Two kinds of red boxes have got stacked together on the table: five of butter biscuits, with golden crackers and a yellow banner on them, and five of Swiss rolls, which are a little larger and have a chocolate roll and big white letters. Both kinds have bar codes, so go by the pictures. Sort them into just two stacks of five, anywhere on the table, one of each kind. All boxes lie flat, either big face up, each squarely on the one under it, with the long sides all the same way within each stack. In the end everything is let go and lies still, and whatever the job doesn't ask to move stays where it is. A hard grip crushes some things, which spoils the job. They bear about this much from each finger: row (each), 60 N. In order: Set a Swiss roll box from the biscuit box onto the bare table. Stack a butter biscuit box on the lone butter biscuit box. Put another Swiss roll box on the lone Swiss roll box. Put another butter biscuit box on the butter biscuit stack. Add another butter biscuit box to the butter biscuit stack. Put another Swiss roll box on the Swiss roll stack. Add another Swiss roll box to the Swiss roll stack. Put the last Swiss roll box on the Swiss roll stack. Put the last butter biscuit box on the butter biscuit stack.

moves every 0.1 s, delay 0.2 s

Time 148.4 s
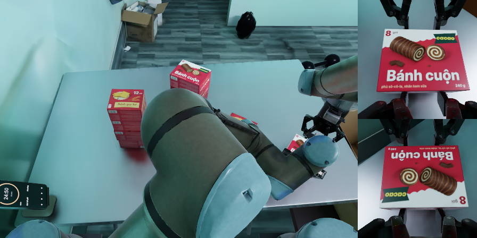C553 R621707376473591467422500563048 L604707355526591533578500437048

R488491507 L488492508
R487492507500499500500 L487491508
R487492507 L488491508
R487492507 L488491508
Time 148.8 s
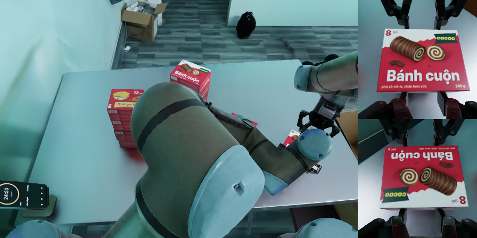C553 R617704378473591467422500562048 L600704358526591533578500438048

R488491507 L488492508500499500500
R488491507 L488492508
R487491507499499500500 L488492508
R487492507 L487492508
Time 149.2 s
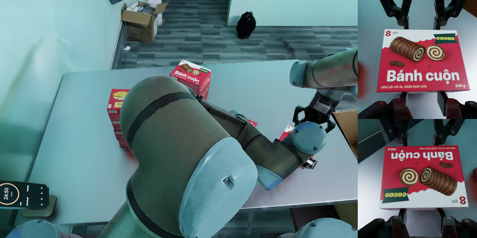C553 R612701381474591467421500562048 L596700360526591533578500438048

R487492507 L487492507
R487492506 L487491507500499500500
R487491507 L488491508
R487491507 L488492508
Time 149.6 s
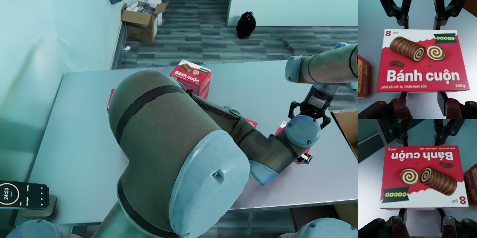C553 R608698384474590466421500561048 L592697363526591533579500438048

R488492507500499500500 L488492508
R487492506 L487492507
R487492507 L487491507
R487491507 L487492508500499500500
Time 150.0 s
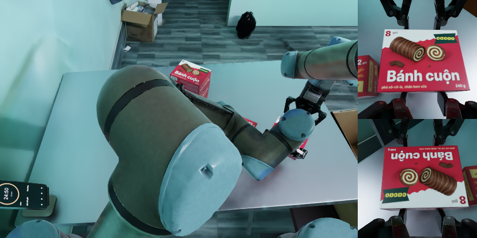C553 R604694387474591466421500561048 L588694365526591533579500439048

R487491507 L488492508
R487491507 L488492508
R487491507 L487492507
R487492506500499500500 L488492507
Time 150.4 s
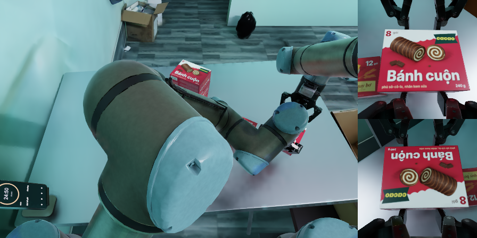C553 R599691389475591466420500560048 L584691368525591534580500440048

R487492506 L488492507
R487492507 L488492507500499500500
R487491507 L487491508
R487491507 L487492508
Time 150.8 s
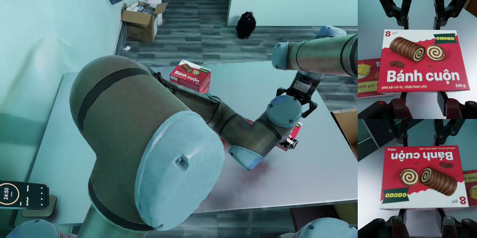C553 R595688392475591466420500560048 L580688371525591534580500440048

R487491507 L487492508
R487492507500499500500 L488492507
R487491507 L488492507
R487492506 L488492507500499500500
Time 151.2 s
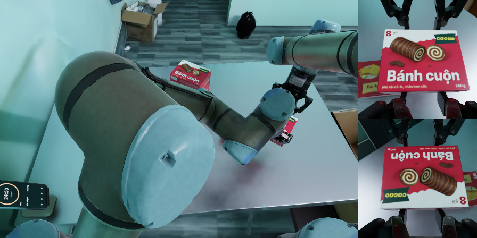C553 R591685395475591466420500560048 L575685373525591534580500440048

R487491506 L488492507
R487492506 L488492507
R487491507499499500500 L488492508
R487491507 L487492508
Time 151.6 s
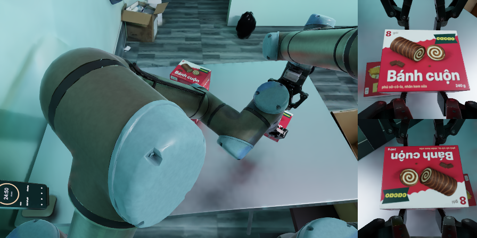C553 R587682397475591466419500559048 L571682376525591534581500441048

R487492507 L487492508500499500500
R487493506 L487492507
R487493506 L488492507
R487493506 L488492507
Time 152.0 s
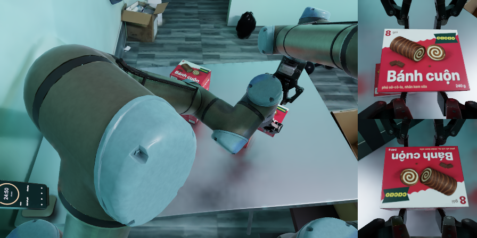C553 R583678400476591466419500558048 L567679378525591534581500441048

R487494506500499500500 L488492507
R487494507 L488492507
R487493507 L487492507500499500500
R487492507 L488492508
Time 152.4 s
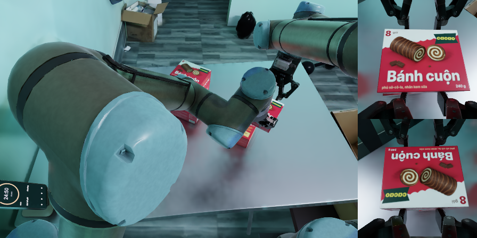C553 R578675403476591466419500558048 L563676381525591534581500442048

R486493506 L487492507
R487494506499499501500 L488492507
R486494506 L487492507
R487494507 L488492507
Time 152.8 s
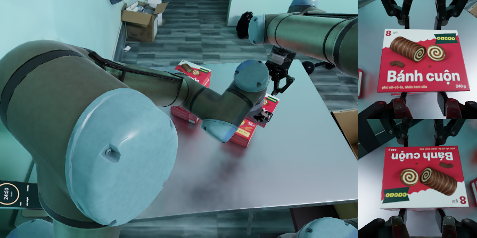C553 R574672405476591466418500558048 L559672384525591535582500442048

R487493507 L488493507500499501500
R487493506 L488492507
R487493506 L488492508
R487493507 L488491508
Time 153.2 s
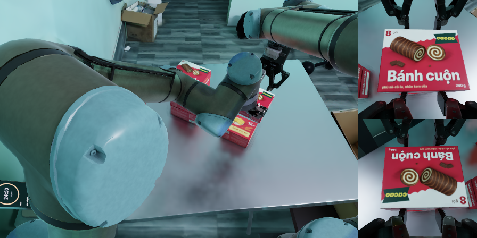C553 R570669408476591466418500557048 L555669386524591535582500443048

R487494507499499500500 L488492507
R486494507 L487492507500499500500
R486494507 L487492507
R487493506 L488493507
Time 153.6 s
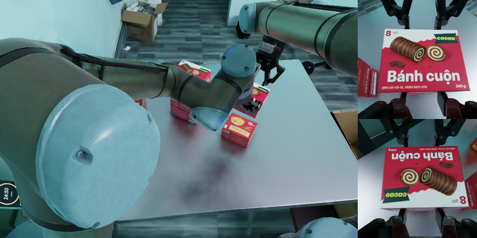C553 R566666411476591466418500557048 L550666389524591535582500443048

R487493506 L488493507
R487493506 L488493507
R487494507499499500500 L488492507
R487494507 L488492507500499500500
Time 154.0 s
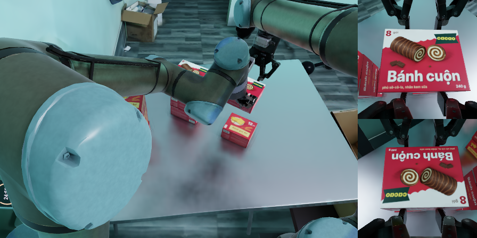C553 R561663413476591465417500556048 L546663391524591535583500444048

R487494507 L488492507
R486493507 L488492507
R486493506 L488492507
R487493506 L488493507
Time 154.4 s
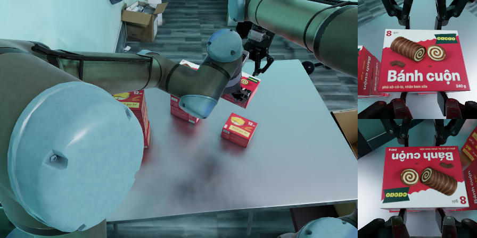C553 R557660416476591465417500556048 L542660394523591535583500444048

R487494506500499500500 L488493507
R487494507 L488493507500499500500
R486494507 L488493507
R486494507 L488492508
